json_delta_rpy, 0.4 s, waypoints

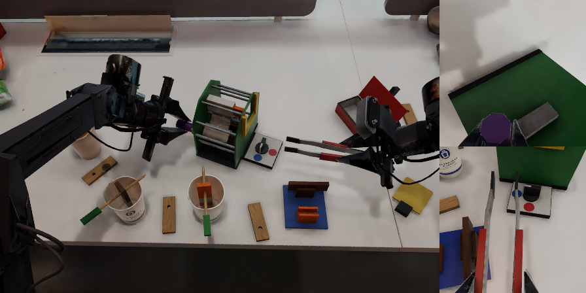R 412 -198 110, 16 79 -59, 98 -21 -2, 32. L 499 124 81, 35 -59 -73, 74 -29 60, 18. Camera 8 8 711, 57 5 -82, 4 -100 -4

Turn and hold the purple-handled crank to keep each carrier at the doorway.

{"right": {"position": {"x": 26.4, "y": 34.5, "z": 13.2}, "rotation": {"roll": -0.3, "pitch": -0.7, "yaw": -7.4}, "grip": 0.31}, "left": {"position": {"x": 0.0, "y": 0.0, "z": 0.4}, "grip": 0.11}}
